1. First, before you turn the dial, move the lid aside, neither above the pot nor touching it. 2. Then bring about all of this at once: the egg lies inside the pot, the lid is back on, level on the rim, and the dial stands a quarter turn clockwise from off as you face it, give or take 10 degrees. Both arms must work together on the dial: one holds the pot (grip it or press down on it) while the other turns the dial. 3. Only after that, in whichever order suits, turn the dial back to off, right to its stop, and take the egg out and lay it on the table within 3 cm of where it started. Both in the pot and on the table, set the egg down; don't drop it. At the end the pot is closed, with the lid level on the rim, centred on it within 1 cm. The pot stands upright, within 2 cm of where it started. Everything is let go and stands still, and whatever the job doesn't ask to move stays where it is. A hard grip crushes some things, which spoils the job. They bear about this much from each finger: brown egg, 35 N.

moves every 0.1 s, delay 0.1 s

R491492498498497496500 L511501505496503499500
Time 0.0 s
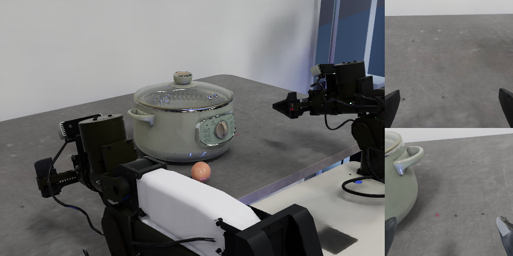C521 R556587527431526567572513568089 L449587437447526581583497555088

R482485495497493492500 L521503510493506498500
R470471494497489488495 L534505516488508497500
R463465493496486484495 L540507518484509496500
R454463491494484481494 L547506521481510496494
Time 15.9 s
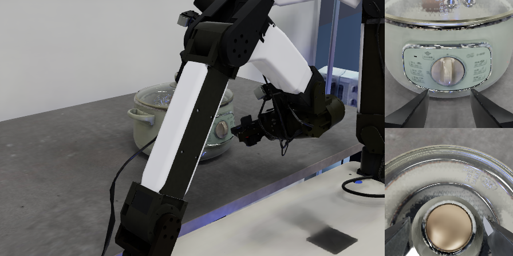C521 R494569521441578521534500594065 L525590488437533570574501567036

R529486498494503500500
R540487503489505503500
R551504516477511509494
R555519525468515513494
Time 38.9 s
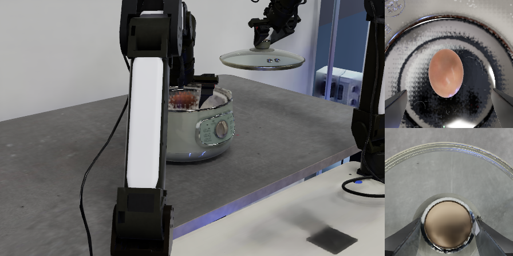C521 R547559575470579553587500549045 L495591519502588548600500495070

R496484508507500504490 L499526518501494500495
R496484507506499504490 L499516514502496500495
R496484507506499504490 L499511510501497500500
R496484507507500504490 L499505507501498500483
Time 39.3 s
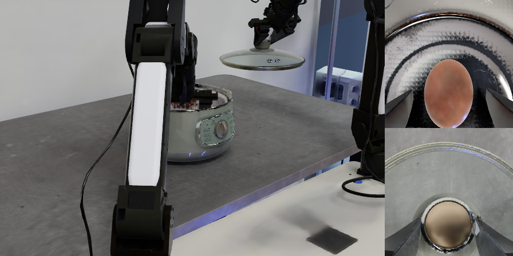C521 R547559575470579553587500549045 L495599524500588547600500500064

R496484507507500504490 L499502504501498501484
R496484507507499503490 L498500503501498501476
R495482508507499503490 L499500502501499501483
R495482508507499504490 L500501502501499500491
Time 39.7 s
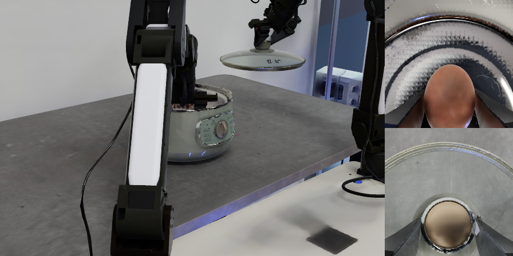C521 R547559575470579553587500549045 L494600525499588548600500501041

R496483507506500504490 L500501502501499500491
R496483507506500504490 L500490498501499500492
R496484507507500503490 L500480493
R496484508507499503490 L499465485500500500490
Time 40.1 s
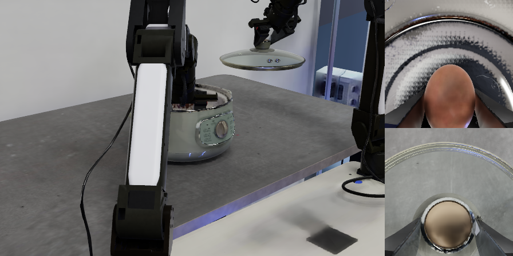C521 R547559575470579553587500550045 L494598524499588547600500501041

R496484508507499504490 L500455480500501500490
R487483499506496504490 L500450472499503501490
R478483490506493504490 L501449465499505501490
R464483476506488504490 L503454456499505500490
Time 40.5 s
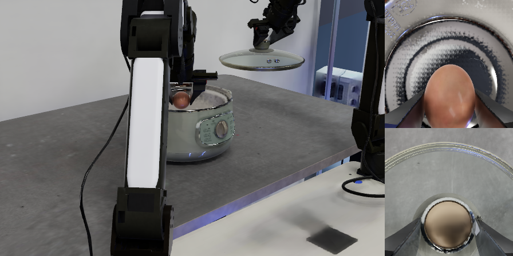C521 R544559572468579553585500552045 L494580514500588547600500499041

R457484468506486505490 L504461450499505500490
R450485461505483505490 L508481444499504500490
R447485458505482505490 L511495440501502500490
R445484456505481506490 L514515447504501500490
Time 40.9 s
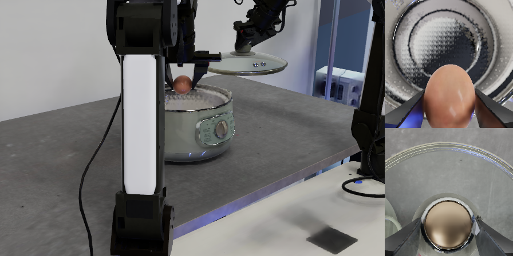C521 R527559556457579544571500570045 L497571492503589545600500493041

R446484455505482506490 L514526456507499500490
R445484456505482506490 L514539469508498500490
R443483457504482507490 L514544479509498499490
R446482461504483507490 L512543489509498499490
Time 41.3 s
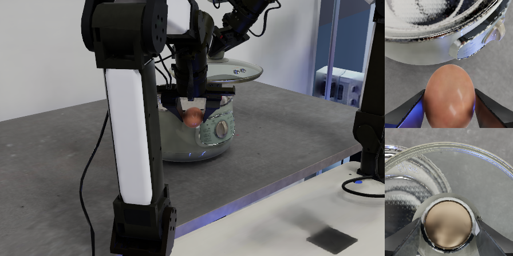C521 R509559535447579531551500586045 L503588476503587549600501492041

R450482464504485508490 L510539494509498499490
R460490473504489508490 L506531502508498499490
R467496480503491507490 L504525507506499499490
R478498493503495507490 L502516510505499499490
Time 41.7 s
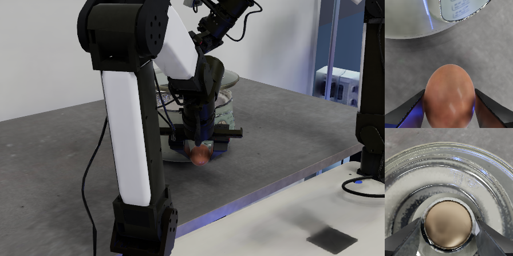C521 R495561522442578522536501593045 L505603473503584553600501493041

R486499500503498507490 L501510508504499500490
R490492504503500507490 L500503506503499500490
R490485504503500508490 L499499504
R490482504503500508490 L499497503
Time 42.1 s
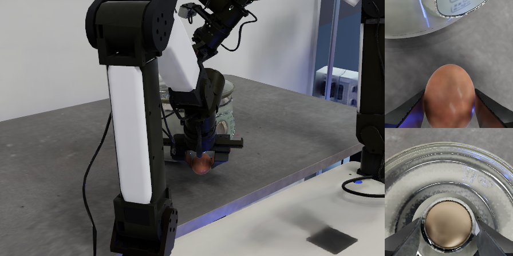C521 R494565521442579521535500594045 L506606474504584555600500493041

R490482504503500508490 L499497502
R491483503503499507490 L499497502
R491483503503499508490 L499497503
R491483503503500508490 L499497503
R491483503503500507490 L499497502
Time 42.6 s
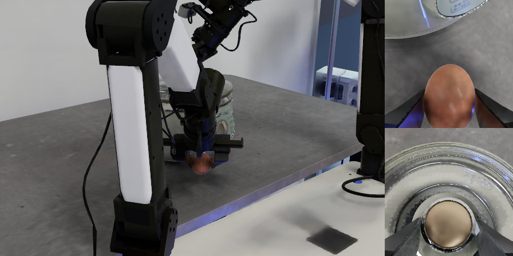C521 R494566521442579521534500594045 L506606474504584555600500493041

R491481503503500507490 L499497503
R492482504503500507490 L499497503
R492482504503500507490 L499497503
R492483503502499507490 L499496503
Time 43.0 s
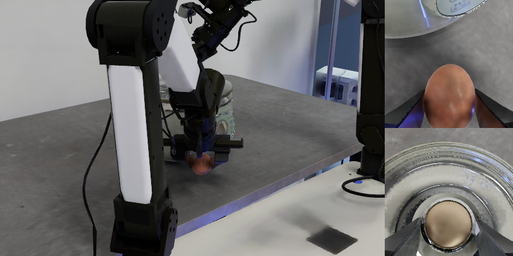C521 R494565521442578521535500594045 L506606475503583555600501493041

R492483503502499507490 L499496503
R492483504502500507490 L499497502
R492483503503500507490 L499497502
R492483503503500507490 L499497502
R492483503503500507490 L499497502
R492483503502499507490 L499497502
R492483503502499507490 L499498501
R492483503502500507490
R492483503503500507490
R492483503503500507490
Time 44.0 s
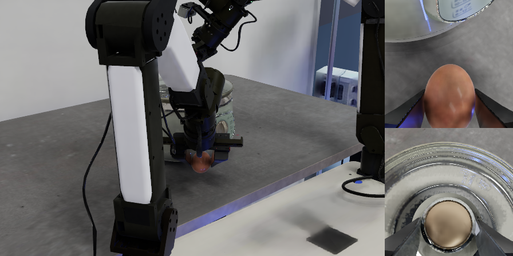C521 R494565521442578522535500594045 L505606475503583556600501494041

R492483503503500507490
R492483503502499507490
R492483503502499507490
R492492503502500507490 L500508500
R491501503503500507490 L500516500
R491500503503500508490 L500517500
R490493504503499508490 L501511500
R492490503502499507490 L501505501
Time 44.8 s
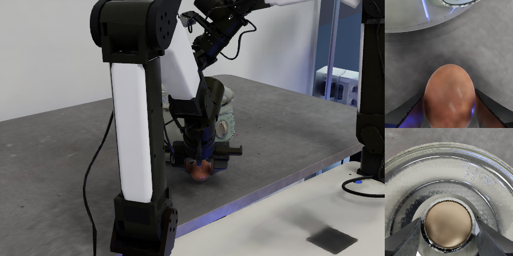C521 R494570521441578522535500594045 L505611475503583556600501494041

R494493502501500504490 L501504501
R496496501501500503490 L500503500500500500522
R498499501500500501490 L500502499499500500522
R498500501500499501522 L500502499499500500515
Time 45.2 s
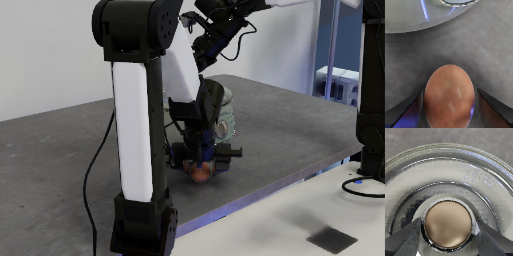C521 R494570521441578522535500594045 L505611475503582557600501494060

R499502500500499500522 L500503498
R499501500500500500518 L500496494
L500490490
R505494498 L499479483
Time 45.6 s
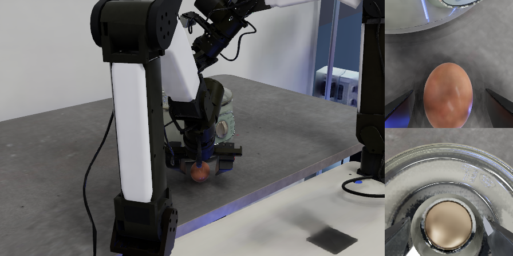C521 R494570521441578522535500594065 L505609474503582558600500494062

R510489496 L499472477
R518478493 L498468475
R523471491 L498467477
R523471491500499499506 L498475481
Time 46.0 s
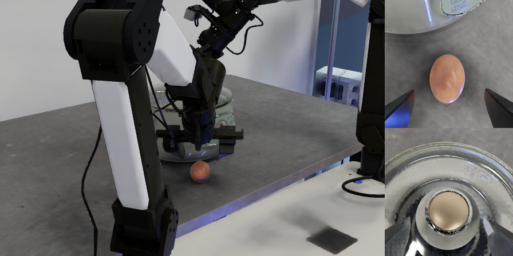C521 R499563519440577522534500594065 L505595467503581558600500494062

R521476492500499499506 L499482485
R515486494 L500493491
R511490495 L500498495
R505495498 L500501497
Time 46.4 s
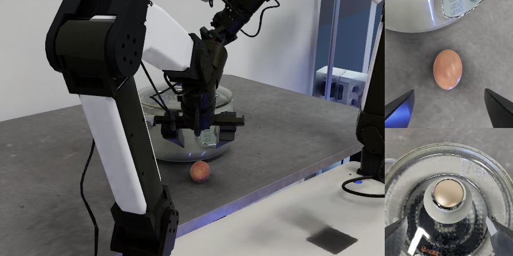C521 R505555517440577521534500594070 L505591464503582557600501494062

R503498499 L501501498
hold
hold
hold
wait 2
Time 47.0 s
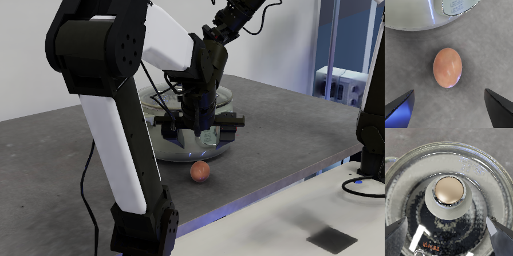C521 R505555517440577521534500594070 L505591464503583556600501494062

hold
hold
hold
hold
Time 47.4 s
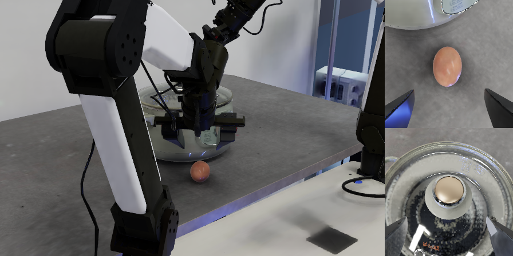C521 R506555517441578521534500594070 L505591464503583556600501494062

hold
hold
hold
hold
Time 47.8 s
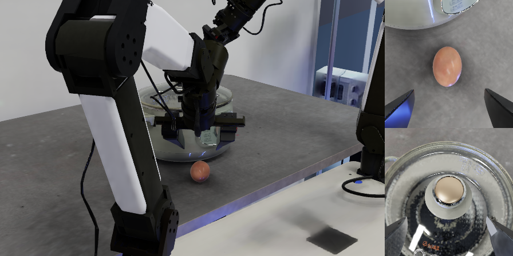C521 R506555516441578521534500594070 L505591464503583556600501494062

done
